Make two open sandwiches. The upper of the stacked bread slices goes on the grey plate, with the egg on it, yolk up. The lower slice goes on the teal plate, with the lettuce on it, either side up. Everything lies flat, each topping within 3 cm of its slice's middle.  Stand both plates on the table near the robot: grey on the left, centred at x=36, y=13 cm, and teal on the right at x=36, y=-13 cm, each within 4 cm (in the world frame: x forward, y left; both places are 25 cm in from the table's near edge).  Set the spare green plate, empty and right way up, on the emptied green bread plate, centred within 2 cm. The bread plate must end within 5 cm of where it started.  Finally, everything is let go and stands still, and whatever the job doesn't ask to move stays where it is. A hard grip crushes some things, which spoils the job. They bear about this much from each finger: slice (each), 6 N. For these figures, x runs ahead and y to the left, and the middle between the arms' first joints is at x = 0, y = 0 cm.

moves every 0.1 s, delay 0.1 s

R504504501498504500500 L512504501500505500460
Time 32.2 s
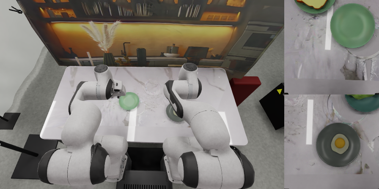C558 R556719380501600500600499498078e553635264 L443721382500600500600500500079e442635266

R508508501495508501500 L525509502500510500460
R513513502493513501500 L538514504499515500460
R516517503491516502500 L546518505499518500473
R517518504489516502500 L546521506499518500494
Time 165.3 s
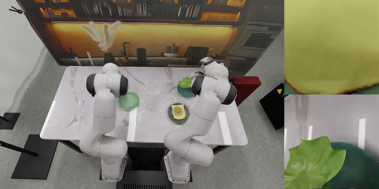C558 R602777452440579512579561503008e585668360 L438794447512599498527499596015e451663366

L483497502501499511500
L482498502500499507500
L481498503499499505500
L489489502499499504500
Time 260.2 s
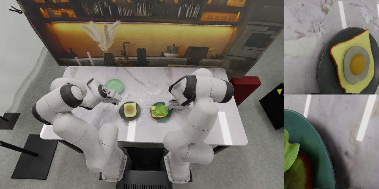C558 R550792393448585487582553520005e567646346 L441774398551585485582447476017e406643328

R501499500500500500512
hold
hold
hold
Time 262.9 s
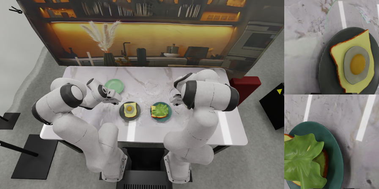C558 R557774394448585487582553520016e564636332 L441774398551585485582447476017e406643328

R499501501
R499501501
R499501501
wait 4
R509494501500501500540 L491493500500500500540
R518487501500501500540 L482485500500500500540
R532476501500500500540 L468474500500500500540
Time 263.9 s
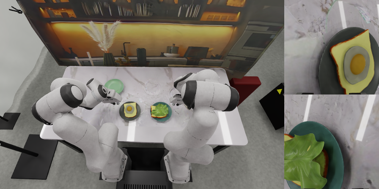C558 R557774394448585487582553520042e564636332 L441774398550585485582448477043e406642327

R542466502501500500525 L458465499500501499525
R544462503501501500513 L455461499500502499513
R542462503 L457460499
R534467502 L466464499
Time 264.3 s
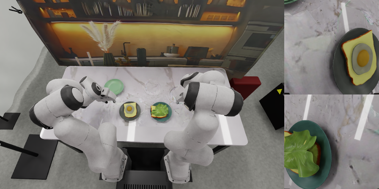C558 R569767394449585487583553520077e565634327 L429767398549586487583449477077e409639322

R528473502 L473468499499502498500
R520480502 L482474499499502497500
R515484502 L488478499500502497500
R509490502 L494484500500502496500
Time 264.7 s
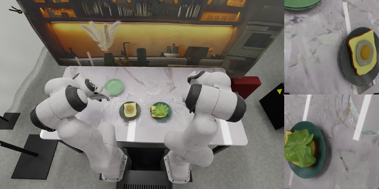C558 R577759393449585488583553519077e565633322 L420760398548586486584450478077e414636319

R505493503 L498487500500502496500
R502495503 L501489500500502496500
R501496503 L502490500500502496500
R501496503 L502491500501502496500
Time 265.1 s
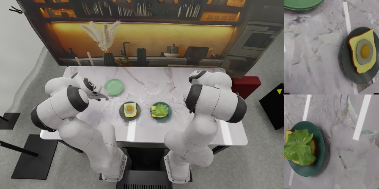C558 R579758393449585488583553519077e565633322 L419759398548587486584450478077e415635319

R501496503 L501491500501502496500
R501496502 L500492500500502497500
R501497502 L500494500
L500497501
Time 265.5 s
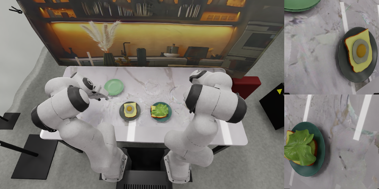C558 R579758394448585488583553519077e565633322 L419757398550585485582448476077e416635318

hold
hold
hold
hold
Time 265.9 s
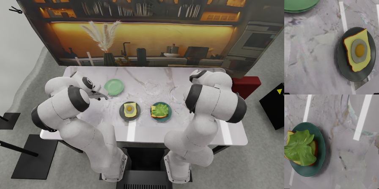C558 R579757394448585487582553520077e565633322 L419757398551585485581447476077e416635318

hold
hold
hold
hold
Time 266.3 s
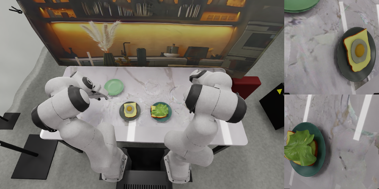C558 R579757394448585487582553519077e565633322 L419757398551585485581447476077e416635318

hold
hold
hold
hold
